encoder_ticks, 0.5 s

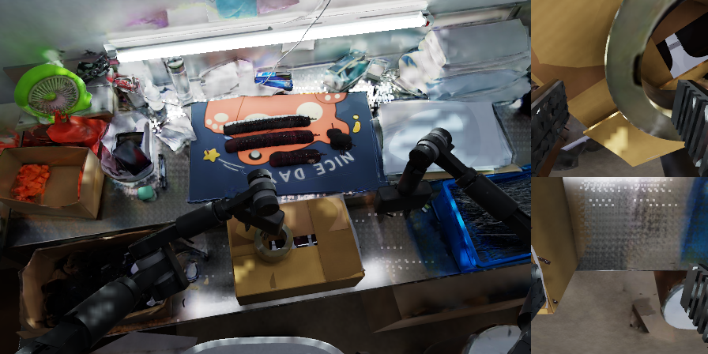R joints -19 48 21 -89 80 103 36, 473 -395 255, -13 -2 -99, 13 -99 0, 73. L joints -133 -109 155 -79 -40 116 -51, 444 14 235, -11 5 -99, -46 -89 1, 56. Camera 53 -19 1314, 47 0 -88, -2 -100 -2
1829,2589,2285,1038,2961,3225,2461,73,529,803,3807,1154,1593,3367,1473,56

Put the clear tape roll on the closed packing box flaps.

1829,2589,2285,1038,2961,3225,2461,72,455,819,3791,1101,1508,3414,1425,55
